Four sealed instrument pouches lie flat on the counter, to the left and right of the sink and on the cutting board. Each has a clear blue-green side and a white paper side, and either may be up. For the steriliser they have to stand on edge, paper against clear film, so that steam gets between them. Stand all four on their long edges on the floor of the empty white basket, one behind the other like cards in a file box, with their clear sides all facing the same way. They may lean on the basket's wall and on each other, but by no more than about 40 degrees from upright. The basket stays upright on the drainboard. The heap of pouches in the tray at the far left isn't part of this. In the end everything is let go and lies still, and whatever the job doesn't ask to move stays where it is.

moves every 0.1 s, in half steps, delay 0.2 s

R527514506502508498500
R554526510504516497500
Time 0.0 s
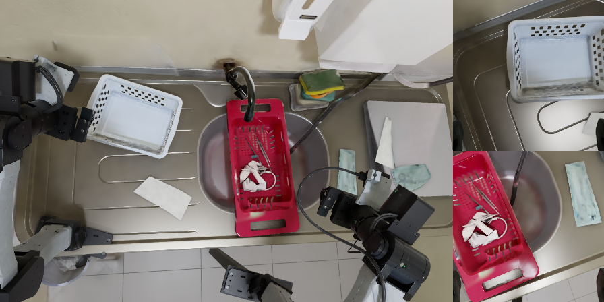C575 R600672263515589544595499470098 L445672309515589543595499469098

R576538516505522495500
R586538521507526493500
R589538526509526491500
R592534528511526490500
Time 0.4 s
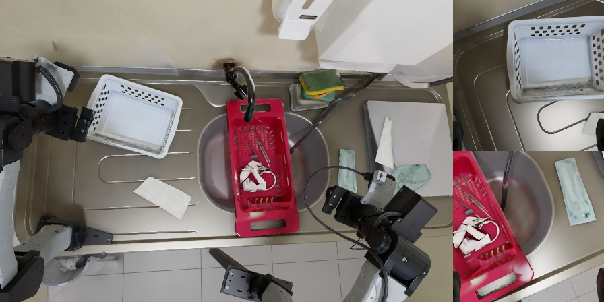C575 R607676264518589543593499463098 L445672309515589543595499469098

R595534527511528490500
R595532527511528490500
R595534525511528490500
R595534525511528490500
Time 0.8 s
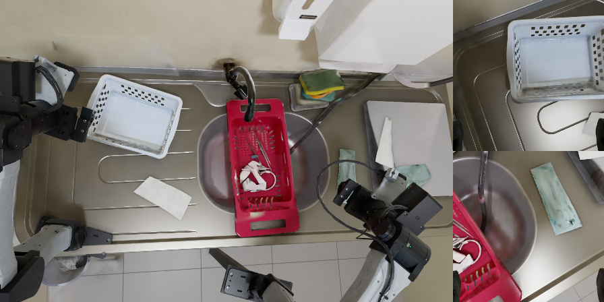C575 R619683266525587542587498451098 L445672309515589543595499469098

R597534523510530488500
R597534523510530488500
R597534521510530488500
R598534521510532488500
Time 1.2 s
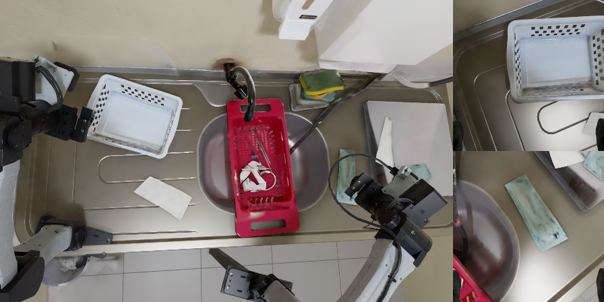C575 R632690269533585540580497440098 L445672309515589543595499469098

R598534521510532488500
R598534521510532488500
R598534519511532490500
R598532517510532488500
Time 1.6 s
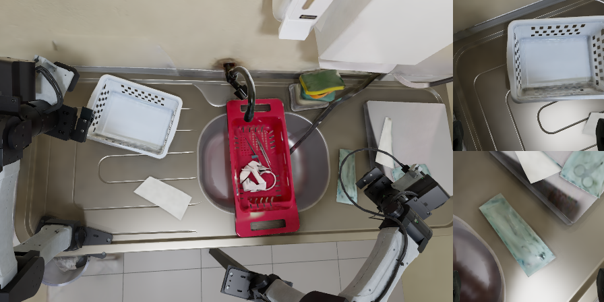C575 R645697272541583537571496430098 L445672309515589543595499469098

R600526519512532488500
R604518520514532486500
R607512522514532484500
R607512522514532484500
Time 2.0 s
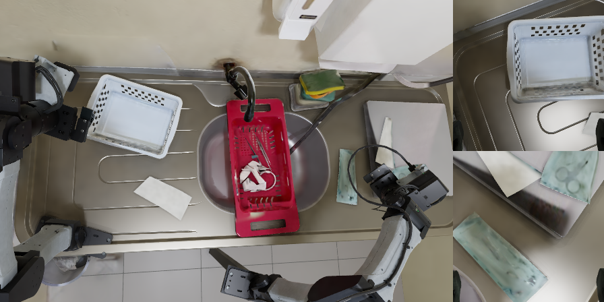C575 R657706274547582532561497420098 L445672309515589543595499469098

R604514520512532484500
R598514517512532484500
R577504510510526486500
R568502507510524488500
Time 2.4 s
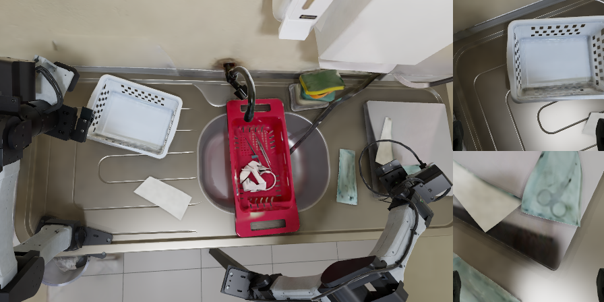C575 R671712277554579528549497413098 L445672309515589543595499469098

R564496506508520489500
R562498508508520489500
R554502506506518489500
R545504503505516491500
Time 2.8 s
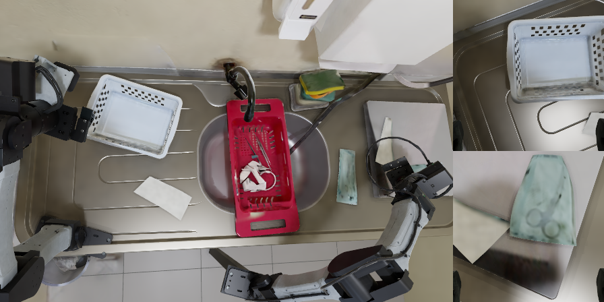C575 R679715278559577525541498409098 L445672309515589543595499469098

R541500502505514491500
R541496502505512491500
R539496502505512491500
R538498500505512493500
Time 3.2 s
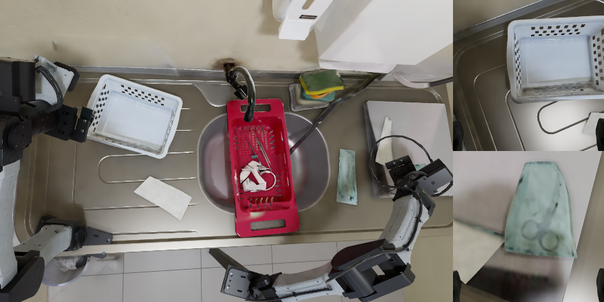C575 R683717279561576523537499407098 L445672309515589543595499469098

R536498500505512493500
R532498499503510493500
R526496498503508493500
R522492499503508493500
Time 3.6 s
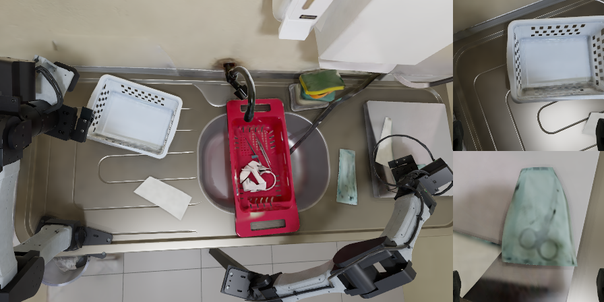C575 R685718280562575522534500406098 L445672309515589543595499469098

R520492499503506493500
R520492499503506493500
R520492499501506494500
R518494499501506494500
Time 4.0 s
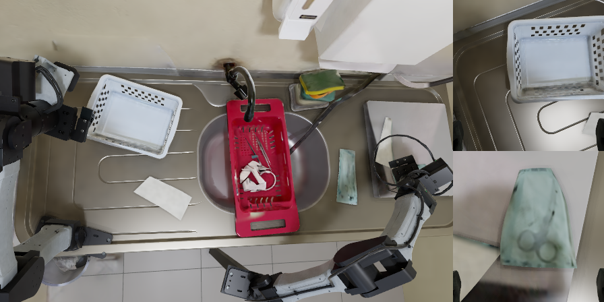C575 R686718279562575522533500406098 L445672309515589543595499469098

R512496498
R506498499
hold
hold
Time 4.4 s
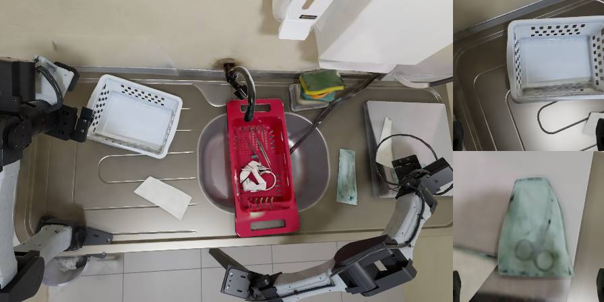C575 R688717279565573520530499405098 L445672309515589543595499469098

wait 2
R527512506
R554522510
R575534512
R554538506497496507500
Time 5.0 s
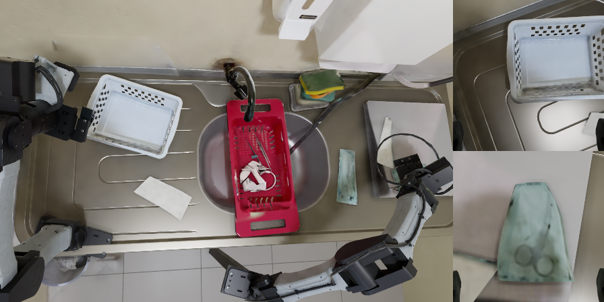C575 R693717281567571520529500404098 L445672309515589543595499469098

R539546506495494509500
R530546511495490509500
R529544518497490507500
R524548512497492507500
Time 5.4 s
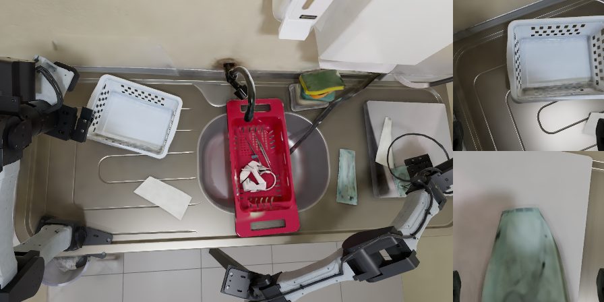C575 R704722281568571519527500404098 L445672309515589543595499469098

R515544508495492509500
R505530505495492509500
R501526506497492507500
R495526505497492507500
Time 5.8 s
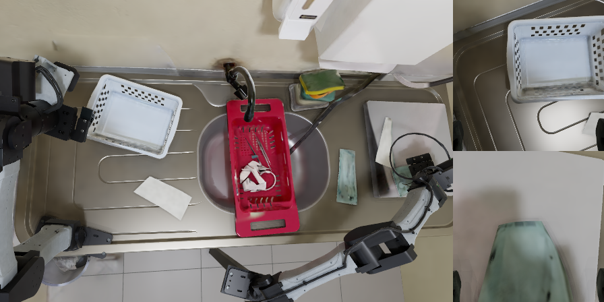C575 R710728283568571519528500404098 L445672309515589543595499469098

R497528507497492507500
R499530508497494507500
R499528506499494506500
R497528505497494507500
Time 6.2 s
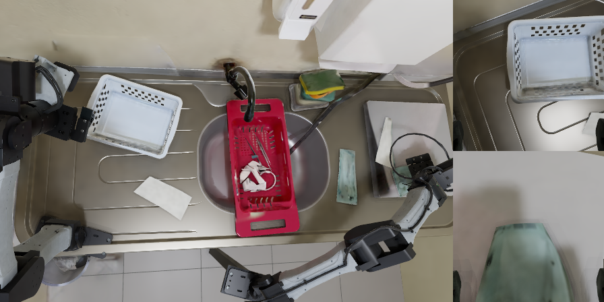C575 R711730283567572520528500404098 L445672309515589543595499469098

R494528503497494507500
R494522503499494504500
R492518503499494504500
R492514503499494504500
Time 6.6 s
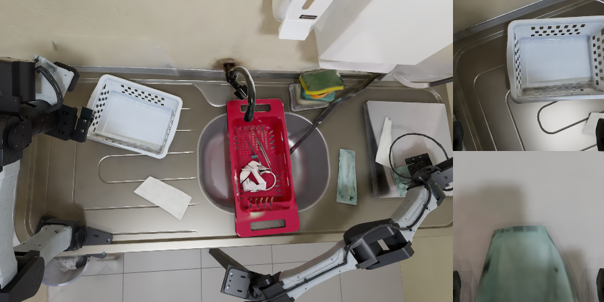C575 R712733284567572519528500404098 L445672309515589543595499469098

R490514504499494504500
R490514504499494504500
R490514504499494504500
R492514503499494504500
R494510501499496504500
R496506501
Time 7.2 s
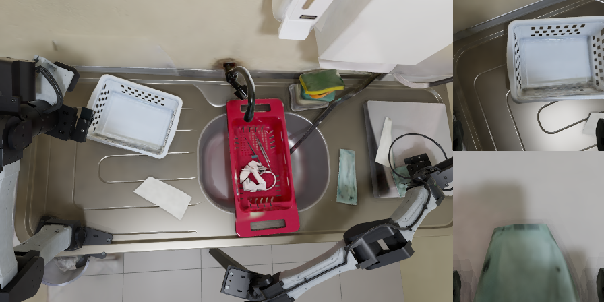C575 R712734284566572520530500405098 L445672309515589543595499469098

R498506498
R498506498
R498506498
R498506498
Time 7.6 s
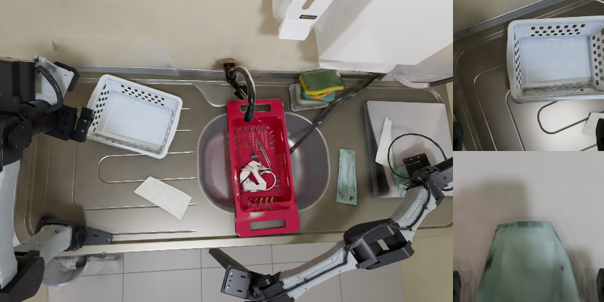C575 R712734284565573521531500405098 L445672309515589543595499469098

R498504498
R498504498
hold
hold
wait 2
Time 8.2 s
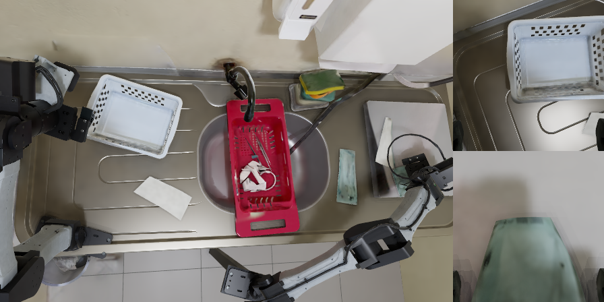C575 R711735284564574521531500405098 L445672309515589543595499469098

hold
hold
R502496500
R502496500
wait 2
R502502500
R502508500
R502510500
R502516500
R502522500
R502526500
R500532500
R500532500
R500530498
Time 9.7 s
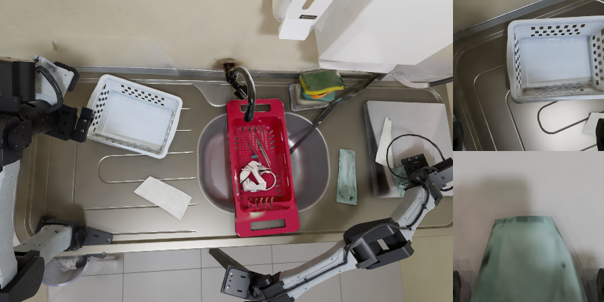C575 R711736284565573521531500405098 L445672309515589543595499469098

R500532498
R500500500500500500500
R500500500
hold
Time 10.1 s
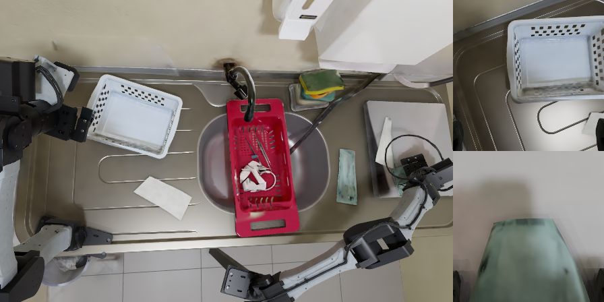C575 R712737285566572522531500405098 L445672309515589543595499469098

hold
R498502500500500500467
R500500500500500500467
R500502500500500500483
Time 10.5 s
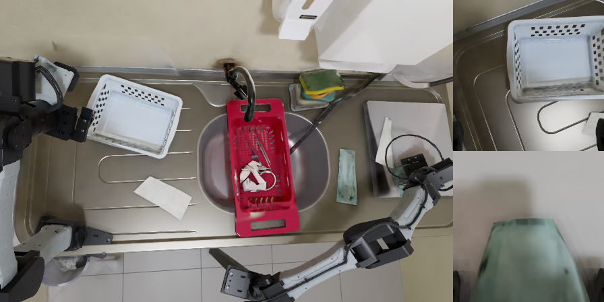C575 R712737285566572521531500405090 L445672309515589543595499469098

R500502500500500500493
R500500500500500500494
R500502500500500500494
R500502500500500500504
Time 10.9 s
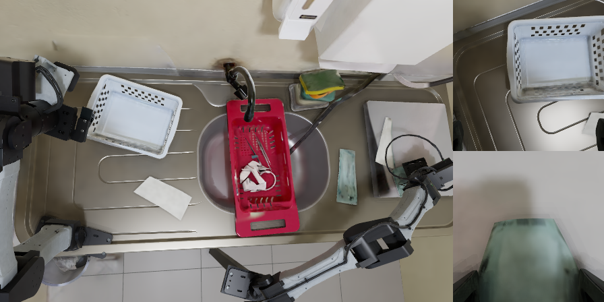C575 R712737285566572521531500405071 L445672309515589543595499469098

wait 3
R485476494 L503504495500502498494
R471450486 L506508489497504496494
R456426481502498500500 L512510484497506496488
R461424484 L510508484499506496488
R448418494510496496500 L513504480501506494488
R436416504515494496500 L513504480501508494488
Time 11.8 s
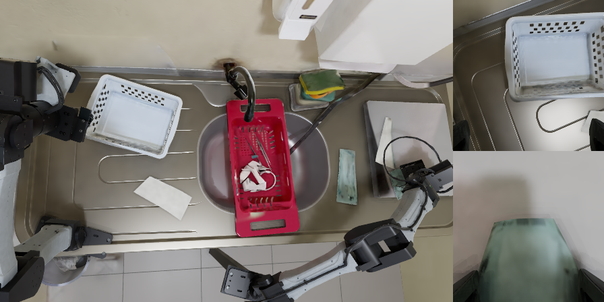C575 R708737282564574520531499405070 L446673308516590542595498469086

R418418507519492495500 L517506477501510494488
R448412516521494491500 L514504484501508494488
R446412529524490486500 L514504484499508494488
R438420532526490488500 L515504481499508494488
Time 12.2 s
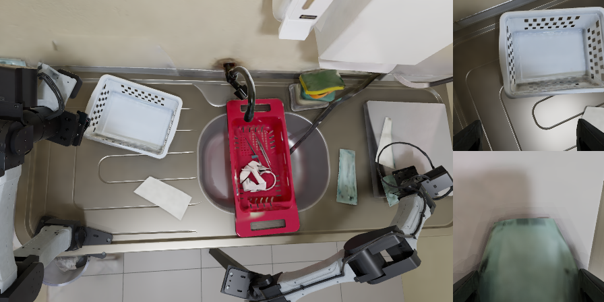C575 R697735277559578521532501405070 L446675306518590541594496467068

R417436525525488492500 L517508479499510494488
R440432528525490490500 L515506479499510494488
R442428529527490490500 L517504479501510494488
R436428528529492489500 L517506479501510494488
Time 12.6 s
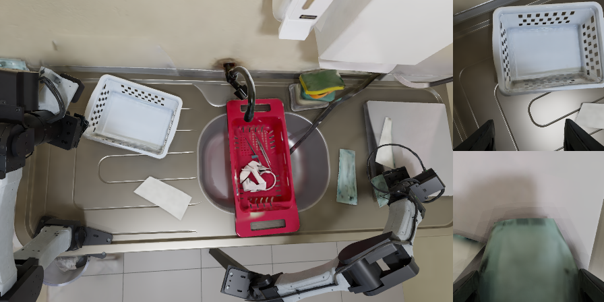C575 R686732278557577527535507407070 L447676304521590539594493466049

R419434523527490492500 L519510477499510494489
R437434526525490492500 L517504481501510494494
R438432528527490490500 L517504481501510494500
R433436525527490492500 L517506481501510494500
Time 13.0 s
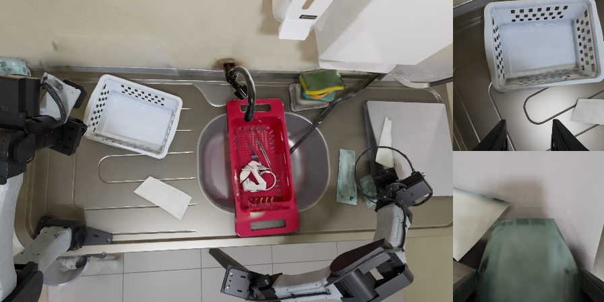C575 R674730278555576534538513409070 L449678301523590538593491463033

R414442520525490494500 L519508477499510492500
R435442523523492492500 L517506481499510494500
R437440524525492492500 L517506481499510494500
R432444521527492494500 L519508479499510494500
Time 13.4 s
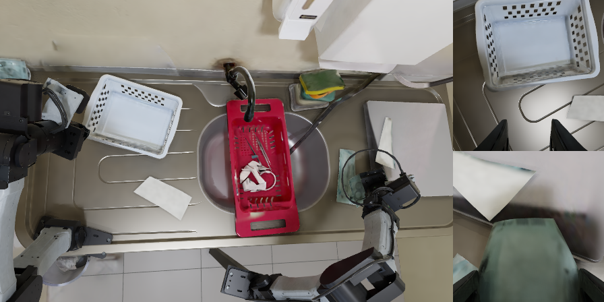C575 R663728279553574541542520411070 L450679299526589536592489461032

R414450518528490496500 L519510477499512492500
R432448521523490494500 L517504479501510492500
R435446523525490494500 L517504481501510492500
R432448521528490496500 L517506479499510494500
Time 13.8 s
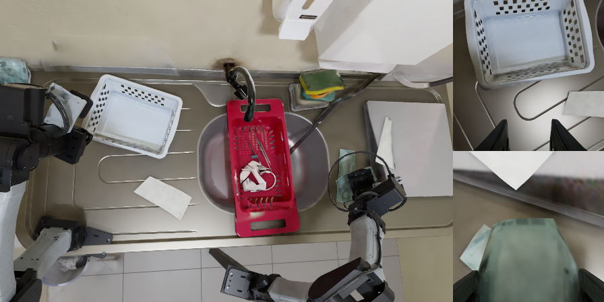C575 R651727279551572548544526414070 L452680297529589534590487459032

R413454516526490498500 L519508477499510492500
R430454517524492496500 L517506481499510494500
R432450519526492496500 L517506479499510494500
R430454515526492496500 L517508479499510492500
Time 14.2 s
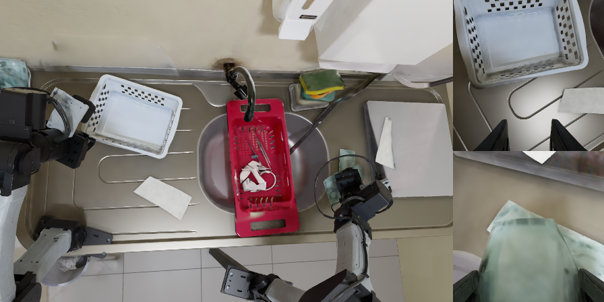C575 R640725280547569555548532418070 L453682295531589533589485457032

R413458512526490498500 L518510475499510492500
R431458513524492498500 L515506479499510492500
R433456515524492498500 L517504481501510494500
R429458513526494498500 L519506479499510492500
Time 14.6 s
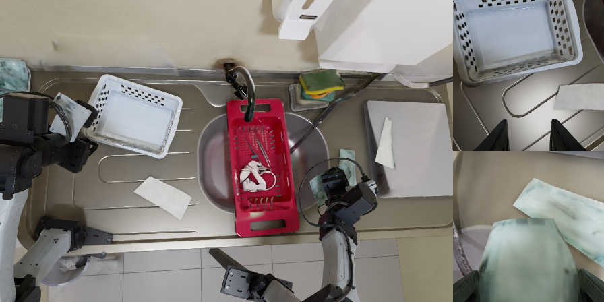C575 R627724281544566561551538423070 L454683293534589531587483455032

R413462512526492498500 L518510475499512492500
R435462508522494499500 L517506479499510492500
R440460507524496498500 L517506479499510492500
R436462508524498498500 L519508479499510492500
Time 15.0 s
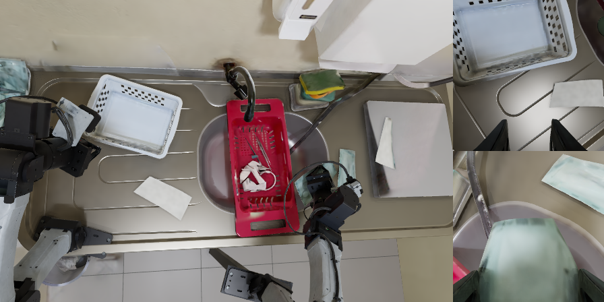C575 R615722282538563568554544429070 L456684291536588530586481453032

R418466505524496498500 L520510475499512492500
R438464506522498499500 L517506479499510494500
R444462503524500498500 L517506479499510494500
R440464503524500500500 L517508479499510492500
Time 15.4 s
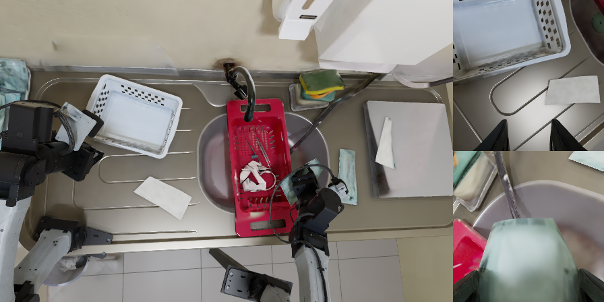C575 R602721282534559574557549434070 L457686289539588528584478450032

R419466503524496500500 L518512475497510492500
R442466503522498500500 L517506479499510492500
R446466503524502500500 L517506479499510492500
R441468501525502502500 L517506479499510492500
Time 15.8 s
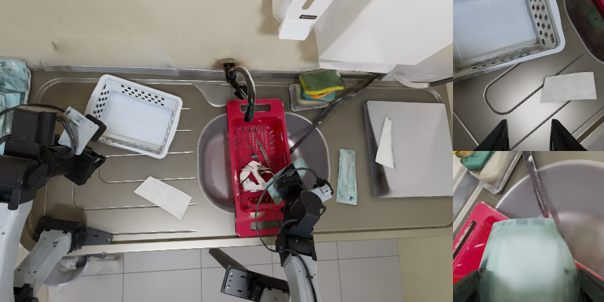C575 R590720283529555579560554440070 L458687287541588526583477449032

R423468502525498502500 L518510475499512492500
R446466503525502502500 L517506477499510492500
R450464502525504504500 L517506477499510492500
R443466501525504504500 L519506477499510492500
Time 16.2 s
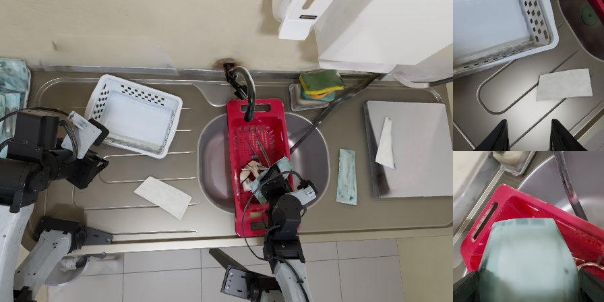C575 R578719283524551583562558446070 L460689285543587524581475447032

R425464500527500504500 L520510475496512490500
R447466500525502504500 L517508479497510492500
R452468502525506506500 L515508479497510492500
R445472501523506506500 L517508477499510492500
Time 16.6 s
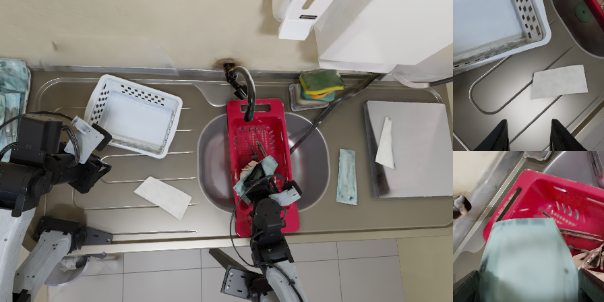C575 R566717283520545587563562453070 L461690282546586522579472445032

R425474500525500506500 L518510473498510490500
R447472500523502506500 L517506477499510492500
R454468501524504508500 L517504479499510492500
R445466501524504508500 L517506479497510492500
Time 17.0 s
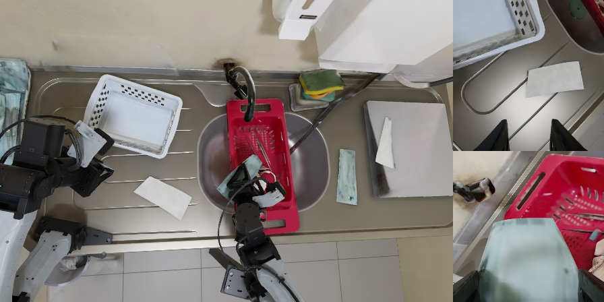C575 R554717284515540590564565460070 L462691280548586520577471443032

R425468500526500508500 L518510475496510490500
R444466503524502508500 L517508477497508492500
R447454508526504512500 L517506477496510490500
R437444512529504516500 L517506477496510490500
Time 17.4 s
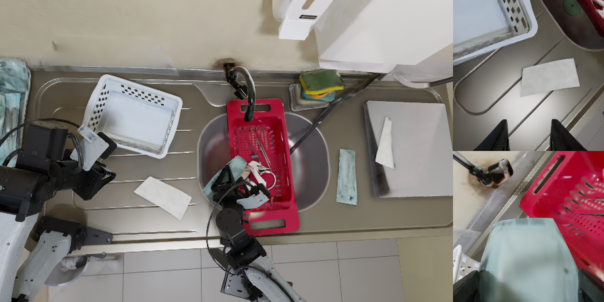C575 R543718283512536592566567466070 L464693278550585518574469441032

R419446511531500515500 L518510475496510490500
R436454508527500514500 L517508477497508492500
R442454505525502514500 L517506477499508492500
R436450506527502516500 L517506479496508490500
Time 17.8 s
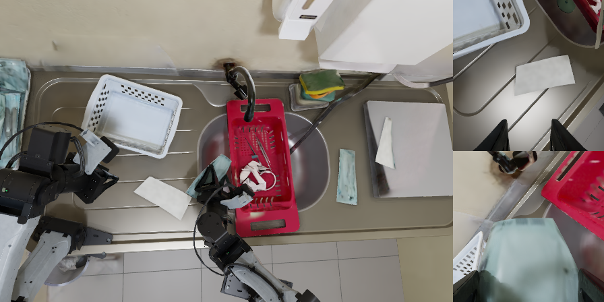C575 R530717284507529595566570474070 L466694276552584515572466439032

R416450505527498516500 L517510479494508491500
R436458504523500515500 L515508481494508491500
R439456502522500513500 L518508483496508490500
R436456502522500513500 L520510485496508490500
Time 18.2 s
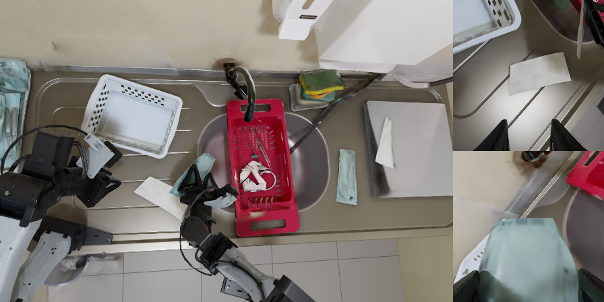C575 R520715284504523597565574480070 L467696274554583513570465437032

R421458500522496513500 L522510482496508490500
R435462500520498511500 L518508487496506490500
R449462500518498509500 L517506489496506490500
R458462501518500509500 L515506492497506492500
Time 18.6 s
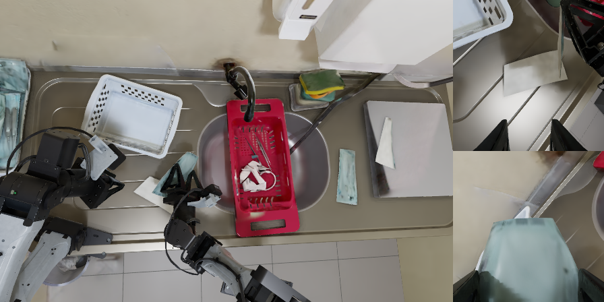C575 R509714285500516599563577488070 L469697273556582511567463435032

R457464499515500508500 L515506490497506492500
R461468496513498508500 L515506490495506493500
R467470495511498506500 L513506490495504493500
R475472496511500506500 L513504490495504493500
